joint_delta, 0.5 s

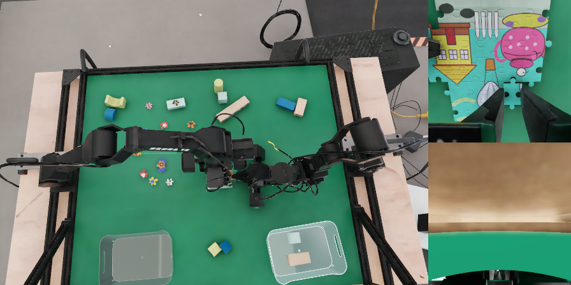R joints 11 116 21 68 15 8, -25 -74 10, 10 90 -43, -99 12 0, 0. L joints 2 141 117 -68 -1 91, 16 -10 15, 1 1 -100, -1 100 1, 14. Camera -204 -12 971, 29 0 -96, -5 -100 -1

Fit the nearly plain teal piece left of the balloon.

R499502499490499498500 L500500502498500500515
